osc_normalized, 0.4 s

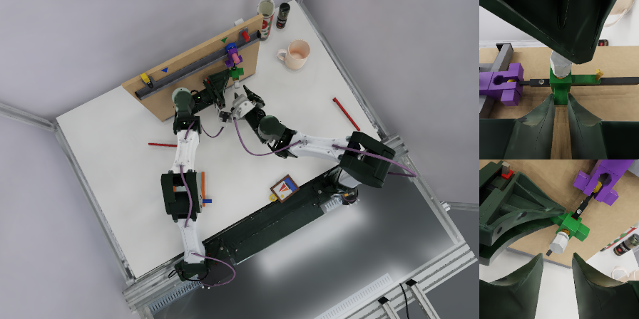R 445 -108 180, 100 7 -1, 7 -90 44, 33. L 517 -100 178, 0 -100 0, 0 0 -100, 14. Camera 166 55 958, 10 -6 -99, -49 -87 1

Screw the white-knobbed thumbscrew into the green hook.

[-0.005, 0.017, 0.002, 0.001, -0.001, 0.009, 0.22, 0.000, -0.002, 0.003, 0.000, 0.000, 0.000, 1.00]
